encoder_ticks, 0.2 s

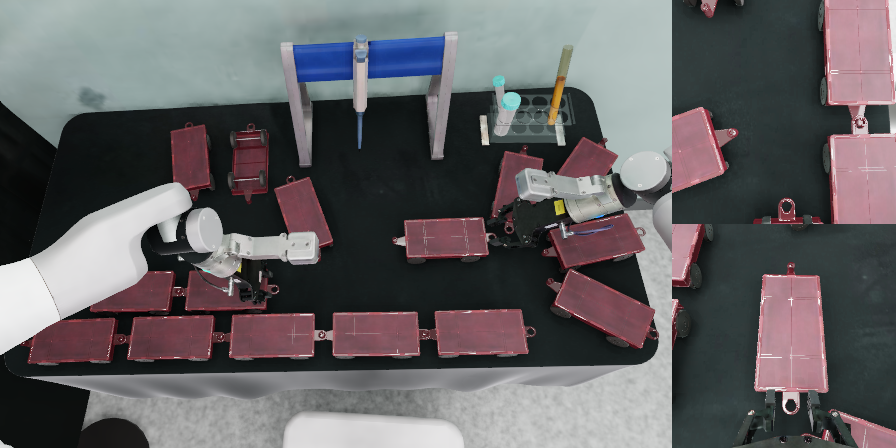R joints 69 43 -95 -44 45 -19 71, 486 -220 65, -4 71 -71, 100 6 0, 31. L joints -93 57 117 -102 -35 34 -45, 374 200 69, 2 -24 -97, -100 -6 0, 31. Camera 142 2 886, 39 8 -92, 5 -100 -7
2836,2536,972,1543,2561,1836,2861,31,991,2695,3378,882,1646,2437,1541,31

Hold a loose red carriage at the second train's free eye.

2837,2537,964,1543,2568,1835,2859,31,995,2682,3375,883,1640,2445,1547,32
